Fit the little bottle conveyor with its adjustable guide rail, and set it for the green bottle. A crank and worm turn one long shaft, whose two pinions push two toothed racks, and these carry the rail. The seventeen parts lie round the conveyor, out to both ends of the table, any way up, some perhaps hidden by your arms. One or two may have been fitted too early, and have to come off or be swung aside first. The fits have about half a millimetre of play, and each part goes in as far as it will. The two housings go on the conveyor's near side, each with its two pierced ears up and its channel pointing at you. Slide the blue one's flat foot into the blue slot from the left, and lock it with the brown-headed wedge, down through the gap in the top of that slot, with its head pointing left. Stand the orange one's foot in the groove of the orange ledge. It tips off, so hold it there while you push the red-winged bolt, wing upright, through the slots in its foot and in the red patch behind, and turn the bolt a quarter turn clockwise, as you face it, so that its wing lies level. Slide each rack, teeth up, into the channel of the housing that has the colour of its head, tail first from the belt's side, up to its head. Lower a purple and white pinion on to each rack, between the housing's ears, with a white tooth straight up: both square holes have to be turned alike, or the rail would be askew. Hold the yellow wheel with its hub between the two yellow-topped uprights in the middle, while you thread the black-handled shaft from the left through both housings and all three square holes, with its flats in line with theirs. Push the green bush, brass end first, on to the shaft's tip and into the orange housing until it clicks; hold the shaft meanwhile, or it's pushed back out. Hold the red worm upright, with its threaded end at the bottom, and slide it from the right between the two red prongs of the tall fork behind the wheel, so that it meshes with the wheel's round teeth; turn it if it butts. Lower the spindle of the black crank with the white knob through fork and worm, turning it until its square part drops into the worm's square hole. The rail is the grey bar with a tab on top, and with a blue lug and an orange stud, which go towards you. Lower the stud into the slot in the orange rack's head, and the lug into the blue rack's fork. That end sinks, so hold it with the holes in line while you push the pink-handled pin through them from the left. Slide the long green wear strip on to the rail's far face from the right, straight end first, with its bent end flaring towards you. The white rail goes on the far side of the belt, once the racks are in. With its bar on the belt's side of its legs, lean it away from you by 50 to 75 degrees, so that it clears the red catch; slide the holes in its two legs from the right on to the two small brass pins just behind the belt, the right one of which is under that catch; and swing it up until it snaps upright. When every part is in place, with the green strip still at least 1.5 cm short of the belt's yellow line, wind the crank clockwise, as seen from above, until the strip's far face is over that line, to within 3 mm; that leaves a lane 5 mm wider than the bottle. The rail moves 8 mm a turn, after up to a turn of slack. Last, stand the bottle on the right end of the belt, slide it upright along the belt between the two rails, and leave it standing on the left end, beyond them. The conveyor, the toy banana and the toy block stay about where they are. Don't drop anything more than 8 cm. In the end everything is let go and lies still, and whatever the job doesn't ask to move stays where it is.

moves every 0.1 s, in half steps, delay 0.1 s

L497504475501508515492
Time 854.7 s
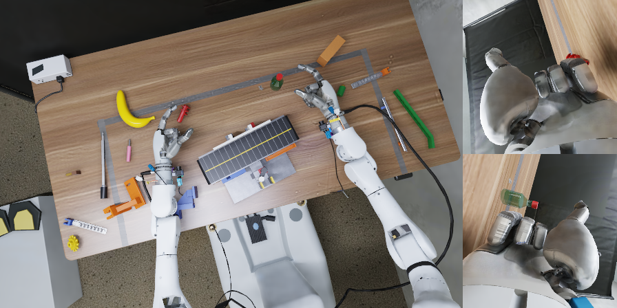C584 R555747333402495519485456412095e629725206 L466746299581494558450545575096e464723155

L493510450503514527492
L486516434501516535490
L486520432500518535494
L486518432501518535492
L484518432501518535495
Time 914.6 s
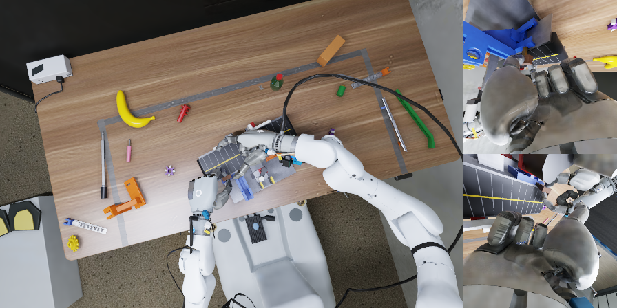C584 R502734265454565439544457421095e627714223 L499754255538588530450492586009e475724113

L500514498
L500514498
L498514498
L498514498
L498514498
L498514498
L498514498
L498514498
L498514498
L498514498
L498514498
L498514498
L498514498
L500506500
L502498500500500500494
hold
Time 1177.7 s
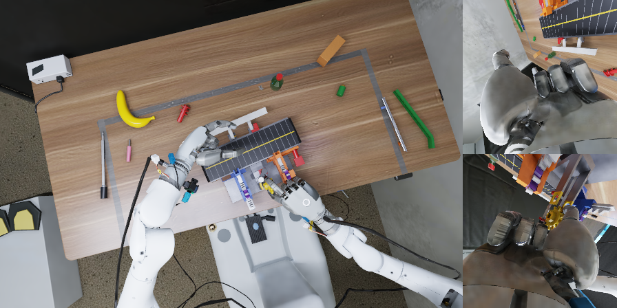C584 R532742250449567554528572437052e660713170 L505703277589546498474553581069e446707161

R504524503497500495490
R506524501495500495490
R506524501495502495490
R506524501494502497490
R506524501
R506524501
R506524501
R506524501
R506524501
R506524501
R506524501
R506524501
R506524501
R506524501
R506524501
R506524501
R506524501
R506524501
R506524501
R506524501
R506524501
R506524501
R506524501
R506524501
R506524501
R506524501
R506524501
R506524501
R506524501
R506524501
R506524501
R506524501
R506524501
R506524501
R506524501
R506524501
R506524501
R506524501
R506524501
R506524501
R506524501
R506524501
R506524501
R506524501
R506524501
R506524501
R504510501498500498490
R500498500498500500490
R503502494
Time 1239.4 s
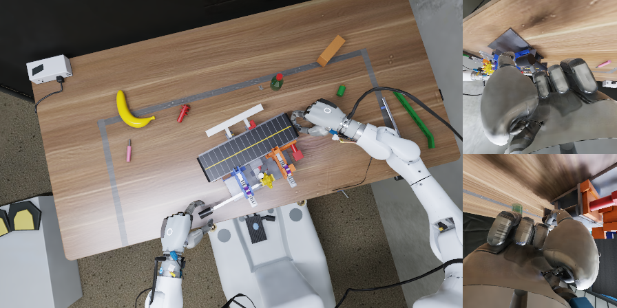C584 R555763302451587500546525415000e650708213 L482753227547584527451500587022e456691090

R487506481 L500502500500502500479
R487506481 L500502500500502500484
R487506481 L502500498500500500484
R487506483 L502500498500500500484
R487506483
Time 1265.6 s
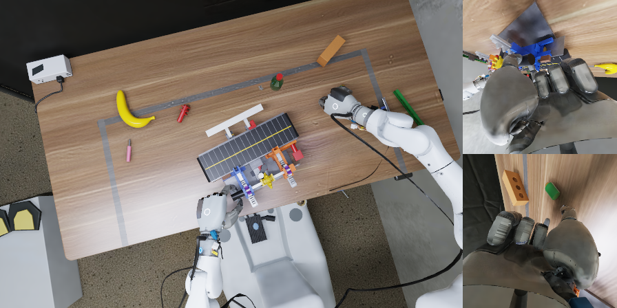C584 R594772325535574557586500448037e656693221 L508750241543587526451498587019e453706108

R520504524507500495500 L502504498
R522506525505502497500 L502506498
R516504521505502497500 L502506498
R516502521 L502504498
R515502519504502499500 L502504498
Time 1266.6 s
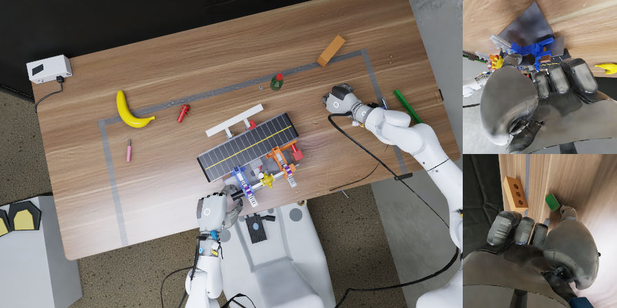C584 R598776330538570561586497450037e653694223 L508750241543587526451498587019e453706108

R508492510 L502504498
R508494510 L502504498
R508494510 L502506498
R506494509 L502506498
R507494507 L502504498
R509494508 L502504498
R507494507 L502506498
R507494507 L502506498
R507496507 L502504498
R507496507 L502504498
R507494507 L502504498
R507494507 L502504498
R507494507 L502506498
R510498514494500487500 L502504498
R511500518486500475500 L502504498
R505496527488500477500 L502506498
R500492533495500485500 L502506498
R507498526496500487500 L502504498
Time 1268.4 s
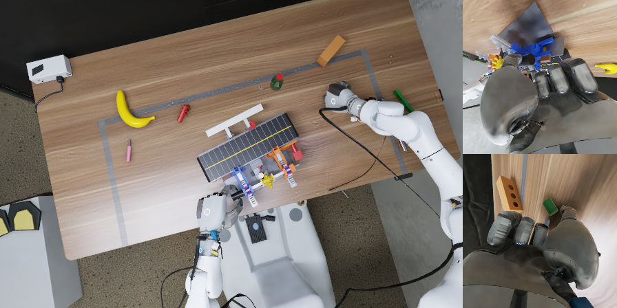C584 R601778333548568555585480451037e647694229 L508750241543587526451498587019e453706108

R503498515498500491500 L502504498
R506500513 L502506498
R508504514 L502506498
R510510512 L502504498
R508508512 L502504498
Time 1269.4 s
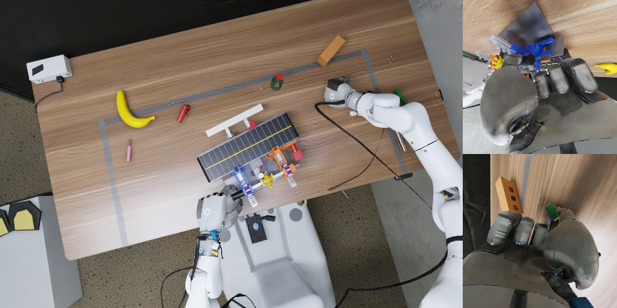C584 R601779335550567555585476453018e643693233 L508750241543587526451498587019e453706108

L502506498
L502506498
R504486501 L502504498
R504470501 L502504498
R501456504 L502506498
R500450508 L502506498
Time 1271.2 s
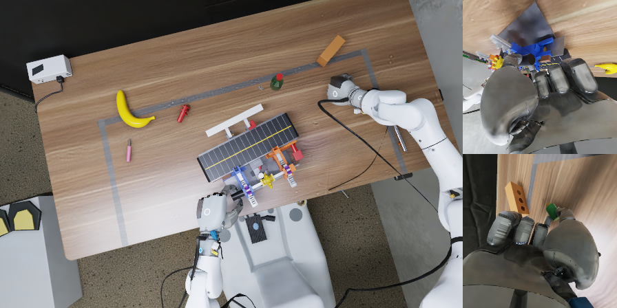C584 R602771335550567555585476453018e645690233 L508750241543587526451498587019e453706108

L502506498
R497460493495502515490 L502506498
R493420484490504531490 L502504498
R498396489491508537490 L502504498
R500400490491508537490 L502506498
R499418485489508537490 L502506498
R501430484487510536490 L502504498
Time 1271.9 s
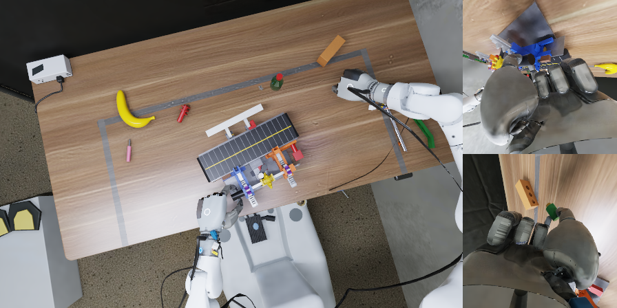C584 R598753330531583546587495451018e651684231 L508750241543587526451498587019e453706108

R501446484485510536490 L502504498
R499454484485510534490 L502506498
R499466484485512534490 L502506498
R499472482483514533490 L502504498
R500484480481514533490 L502504498
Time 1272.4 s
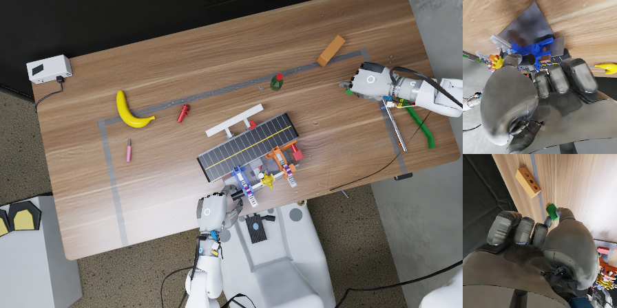C584 R596739326505594533580516443018e655682229 L508750241543587526451498587019e453706108

R500490480482514531490 L502506498
R500498478482514531490 L502506498
R500502478482514531490 L502504498
R498508479482516531490 L502504498
R498510479480516531490 L502506498
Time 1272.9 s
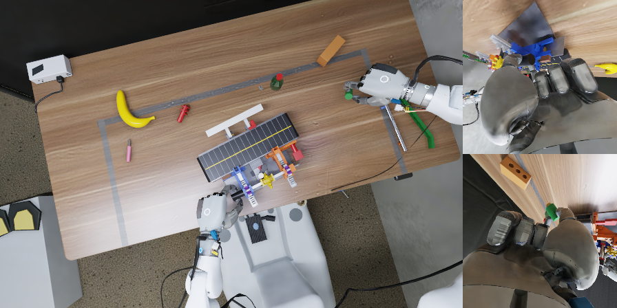C584 R594735321479596519567528431018e657684225 L508750241543587526451498587019e453706108

R499512475480516531490 L502504498
R499512475478516530490 L502504498
R495514473478516530490 L502506498
R495514473478514528490 L502506498
R495514473476514528490 L502504498
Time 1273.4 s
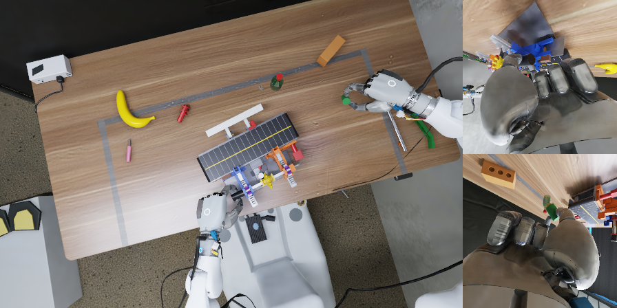C584 R592735316454589507547531418018e660689218 L508750241543587526451498587019e453706108

R493512474476516528490 L502504498
R493512472475516526490 L502506498
R492514468475514526490 L502504498
R493514472475514522490 L502504498
R492512476478512518490 L502506498
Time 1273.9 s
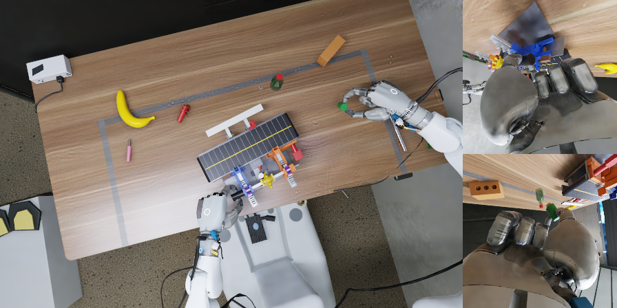C584 R590736311434575498528523407018e664691211 L508750241543587526451498587019e453706108

R494508478483510515490e510512469 L502506498
R496506481485510515490e508516471 L502504498
R494506480484510517490 L502504498
R494508480483508515490 L502506498
R495506485488506510490 L502506498
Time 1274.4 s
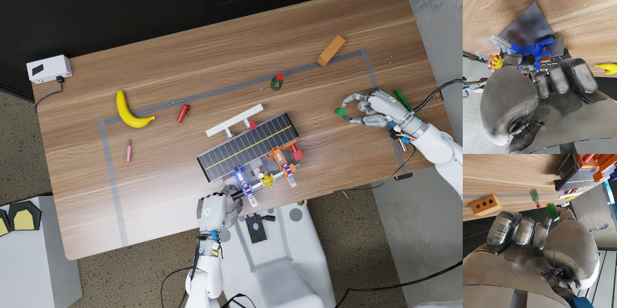C584 R588736307423563495516512402018e666693204 L508750241543587526451498587019e453706108

R498504491495502503490 L502504498
L502504498
L502506498
L502506498
L502504498
L502504498
L502504498
L502504498
L502504498
L502504498
L502504498
L502504498
L502506498
R498500491488508510490 L502506498
R493500484476514520490 L502504498
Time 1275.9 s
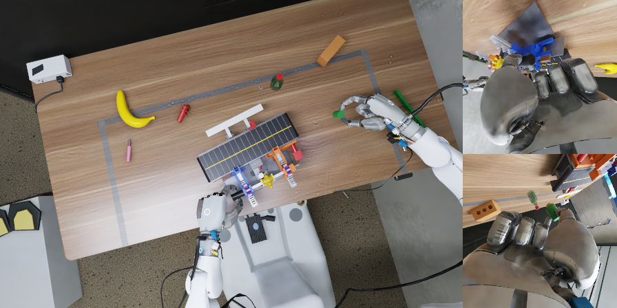C584 R587736305419558494512506401018e668692201 L508750241543587526451498587019e453706108

R487508471471514523490 L502504498
R488512467471514523490 L502504498
R488510467469514523490e512506459 L502504498
R488510467469512523490e511508455 L502506498
R488504467469514523490 L502504498
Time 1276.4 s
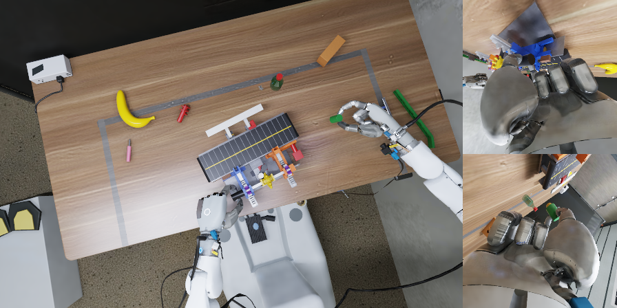C584 R585736301409540493501485401018e670691195 L508750241543587526451498587019e453706108

R490506469467514522490 L502504498
R488506467468512520490e509502461 L502506498
R488510469468510520490e506512458 L502504498
R488502469469512523490 L502504498
R487502471469512523490 L502504498
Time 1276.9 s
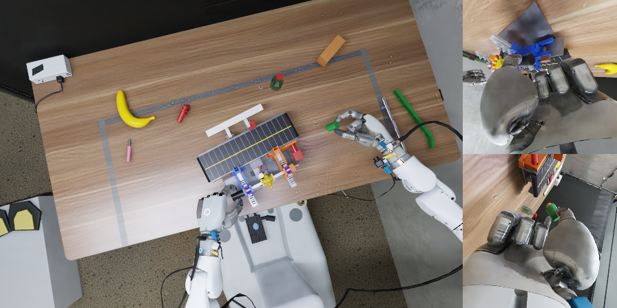C584 R582737294402518497495455411018e673691187 L508750241543587526451498587019e453706108

R488504469467510522490 L502504498
R490506469466508520490 L502504498
R487504471466508520490 L502504498
R487504471468508520490e502506466 L502504498
R487504471468508520490e500510465 L502504498
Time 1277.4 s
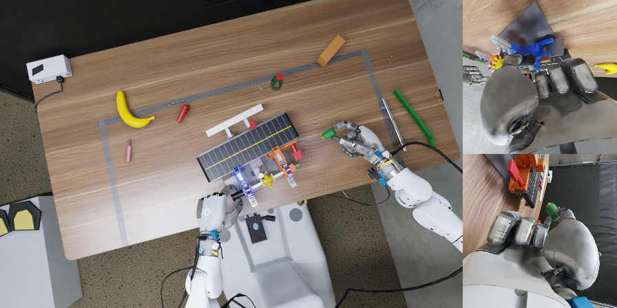C584 R579737288400500502499433426018e675689182 L508750241543587526451498587019e453706108

R489502473466510520490 L502506498
R489504473468508520490 L502504498
R487508471468506520490 L502504498
R489514473466506520490 L502504498
R487514473467506522490 L502504498
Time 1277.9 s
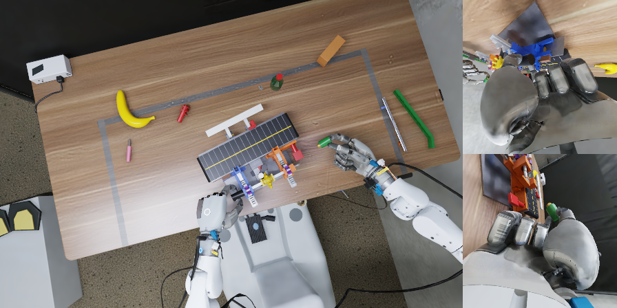C584 R576739281402482512510413452018e675691175 L508750241543587526451498587019e453706108

R489520473467506522490 L502504498
R487528471467504522490 L502504498
R485534471470502521490 L502504498
R484534475474502517490 L502504498
R489528482479502512490 L502504498
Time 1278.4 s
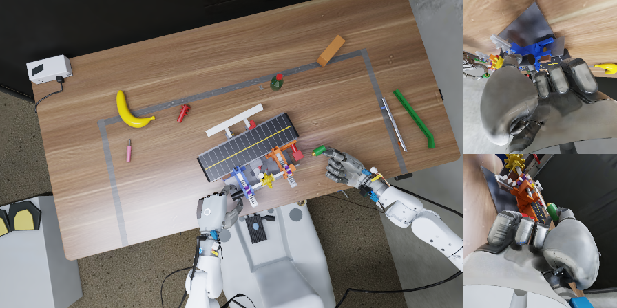C584 R573745275408469522525406475018e674693173 L508750241543587526451498587019e453706108

R487520485488500508490 L502504498
R488516490495500503490 L502504498
R487514491 L502504498
R489512494498500502490 L502504498
R489512494 L502504498
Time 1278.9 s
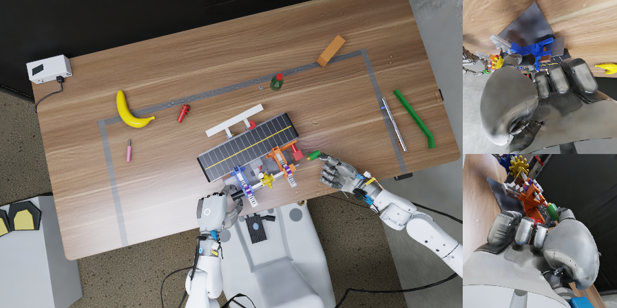C584 R570748272409467524529406480018e673696173 L508750241543587526451498587019e453706108

R489512494 L502506498
R489512494498500502490 L502504498
R493508495 L502504498
R498506498 L502504498
L502504498
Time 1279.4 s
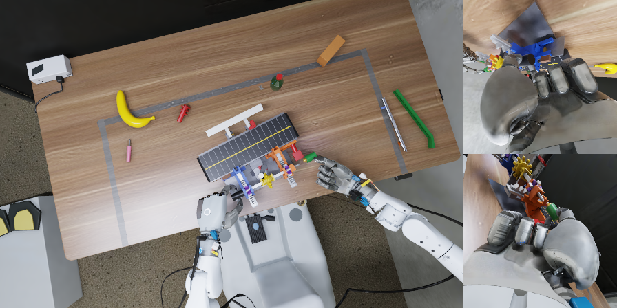C584 R568750271409466524530406482018e672698173 L508750241543587526451498587019e453706108

L502504498
L502504498
L502504498
L502504498
L502504498
L502504498
L502504498
L502504498
L502504498
L502504498
L502504498
R498502500507498505490 L502504498
R496506497516496511490 L502504498
R498512500518496514490 L502504498
R496510499517496516490 L502504498
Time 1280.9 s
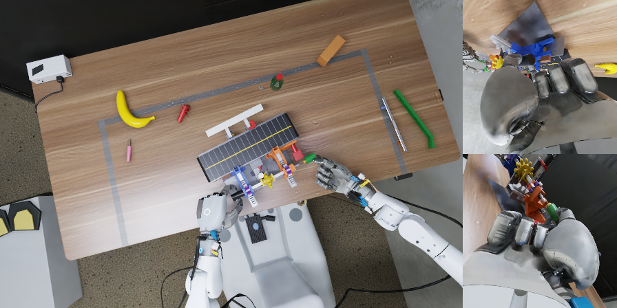C584 R568751270411458518537410475018e670701172 L508750241543587526451498587019e453706108

R492504500511500508490 L502504498
R490502500 L502504498
R492498499 L502504498
R496498499 L502504498
L502504498
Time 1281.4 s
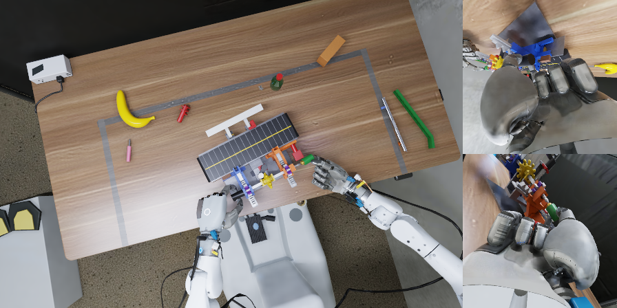C584 R566752270412454516540413471018e667705172 L508750241543587526451498587019e453706108

L502504498
L502504498
L502504498
L502506498
L502504498
L502504500
L502504500
L502504498
L502504498
L502506498
R500498500500498498490 L502506498
R500496500503496494490 L502504498
R500496502503498496490 L502504498
L502506498
L502506498
L502504498
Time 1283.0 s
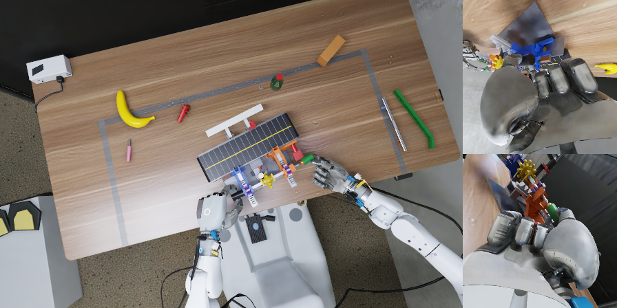C584 R566751270411456515538413470017e668704172 L508750241543587526451498587019e453706108

L502504498
L502506498
L502506498
L502504498
L502504498
L502506498
L502506498
L502504498
L502504498
R498500498 L502506498
R495500495 L502504498
R493500495 L502504498
R491502492 L502504498
R491502492 L502506498
R491502494 L502504498
R494502497 L502504498
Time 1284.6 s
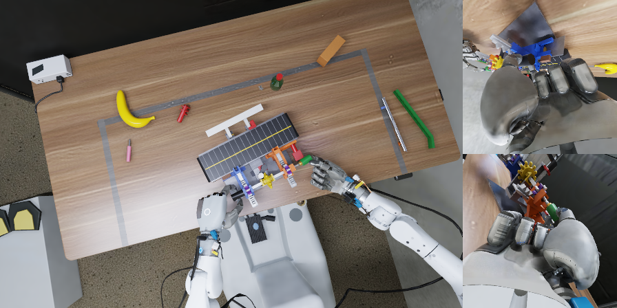C584 R564751269411456515538413470017e667705172 L508750241543587526451498587019e453706108

L502506498
L502506498
L502504498
L502504498
L502506498
L502504498
L502504498
L502504498
L502506498
L502506498
L502504498
L502504498
R496500497 L502504498
R491500494500502498490 L502504498
R489500494 L502506498
R489500494 L502506498
R491500494 L502504498
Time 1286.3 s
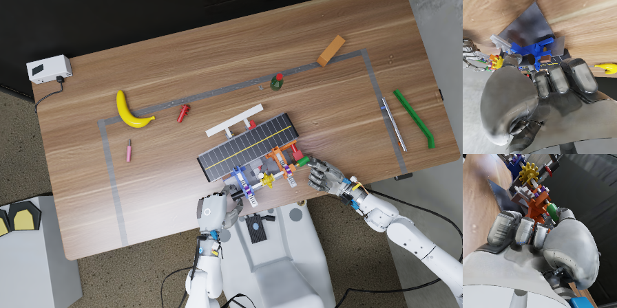C584 R562751268411457515537413469017e667706171 L508750241543587526451498587019e453706108

R489502494 L502504498
R493502495 L502506498
R494500497 L502506498
R496500497 L502506498
R496500497 L502506498
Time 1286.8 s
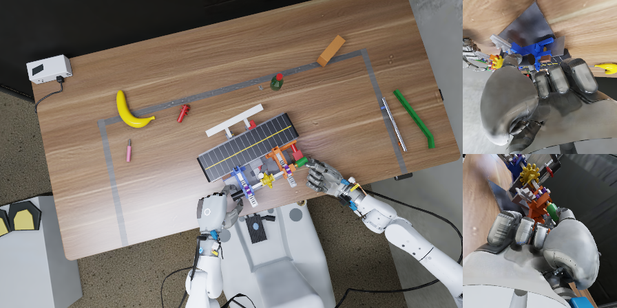C584 R561752268411457516537412469017e666706170 L508750241543587526451498587019e454706108

R496500497 L500506498
R496500497 L500506498
L502504500
L502504500
L502506498
L502506498
L500506498
L500506498
L502506500
R495500495 L502504500
R491500494 L502504500
R487500493 L504506501
R485500493 L504506501
R485500491 L504506501
R500500500 L500500500
R500500500 L500500500
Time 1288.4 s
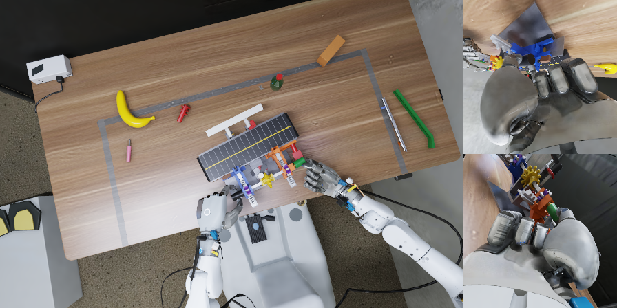C584 R559751267411457516537413469017e665707170 L507750241542587526451498587019e453706108

R511502504 L492504499
R511502504 L492502499
R511502506 L494500499
R510500510
R510500510
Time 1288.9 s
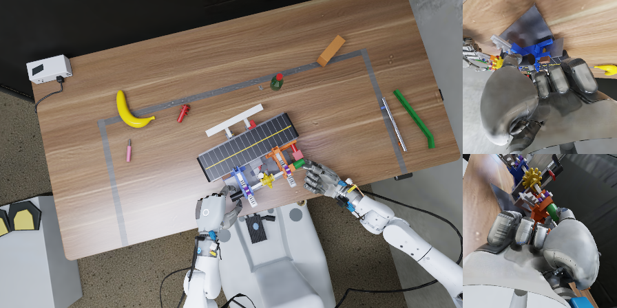C584 R559752266411456515538412470017e666707170 L507750240543587525452499587019e453705107

R510500510
R510498510
R507498507 L500500502
R503500507 L502500502
R499500504 L505500505
R496498501 L507500505
R496498501 L506500503
hold
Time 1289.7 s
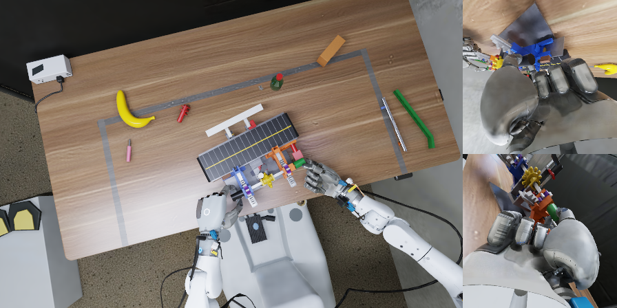C584 R559752267411457515538412470017e666707170 L507750241543587525451499587019e453706108

hold
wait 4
R506500503 L498502500500500502490
R509502506 L494502497
R509502506 L494502497
R507500505 L496502499
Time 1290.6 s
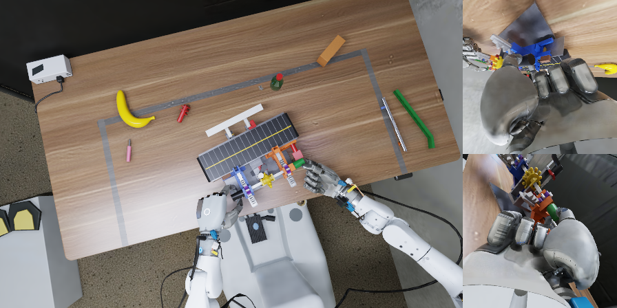C584 R559752266411457515538412470017e666707170 L507750241543587525451499587019e453706108

R509500506
R509500506
R509500508
R507500507
R507500507
R507500507
R509500508
R509500506
R507500505
R505500505
R504500503
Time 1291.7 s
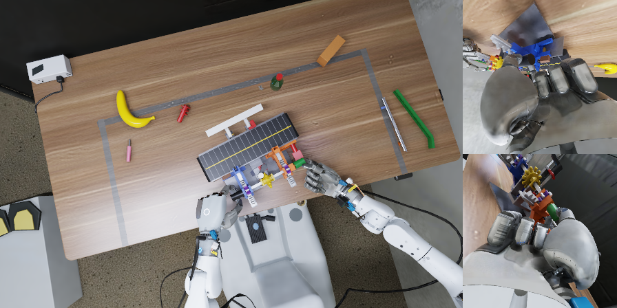C584 R559752267411456515538412470017e666707170 L507750241542587525451498587019e453705108

R504500503
R504500503
R504500503
R504500503
R504500503
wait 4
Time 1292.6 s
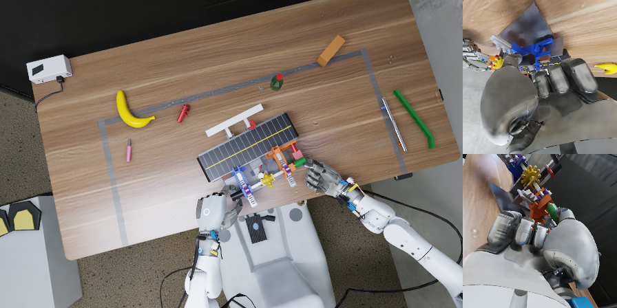C584 R560752267411457515537412469017e666707170 L507750241542587525451498587019e453705108

hold
R496500497 L500500500
R494500497 L502500500
R495500495
R493500495
R491500494 L504500501
R489500492 L504500501
R487500491 L504500501
R487500491 L504500501
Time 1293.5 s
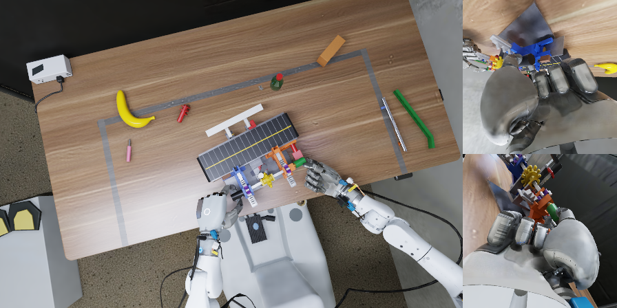C584 R560752267411457516537413469017e666707170 L507750241542587525451498587019e453706108

R485500491 L504500501
R484500489 L506500501
R484500489 L506500501
R484500487 L506500501
R484502487 L506500501
